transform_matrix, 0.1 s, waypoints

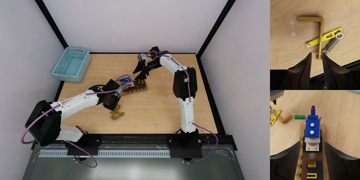R 402 -6 151, -26 93 -25, 96 26 0, 48. L 197 138 68, 23 -19 -95, -45 -89 7, 21. Camera -119 -3 849, 50 0 -86, 0 -100 0
right matrix: -0.062 0.964 -0.257 0.402 0.239 0.265 0.934 -0.006 0.969 -0.004 -0.247 0.151; gripper: 0.048
left matrix: 0.860 -0.454 0.232 0.197 -0.417 -0.888 -0.192 0.138 0.294 0.069 -0.953 0.068; gripper: 0.021

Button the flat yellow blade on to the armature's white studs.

right matrix: -0.061 0.967 -0.249 0.402 0.250 0.256 0.934 -0.006 0.966 -0.005 -0.258 0.151; gripper: 0.049
left matrix: 0.854 -0.501 0.138 0.168 -0.476 -0.861 -0.180 0.144 0.209 0.088 -0.974 0.057; gripper: 0.020
